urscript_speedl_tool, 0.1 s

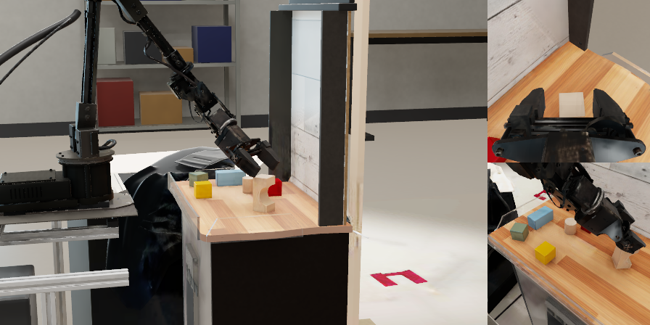R 32 274 1316, 64 63 -44, -59 3 -81, 55. Camera 357, 0 20 98, 100 1 0

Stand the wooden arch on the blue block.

speedl(in_tool([-0.014, 0.001, 0.014, -0.03, -0.03, -0.04]), a=5)
rq_move(0)
